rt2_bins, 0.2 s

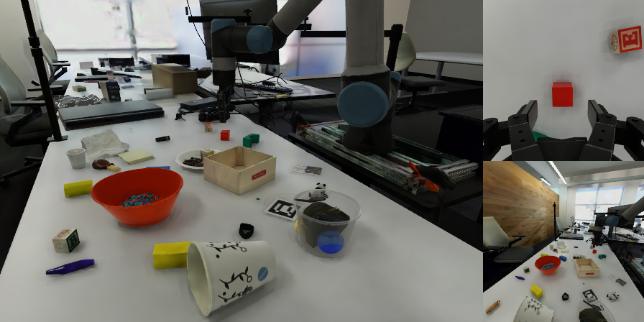R 366 -294 84, 0 0 -100, -50 -86 0, 55. Camera 731 689 358, -37 -84 -39, -92 40 0

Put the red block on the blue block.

0 128 128 122 128 128 128 91
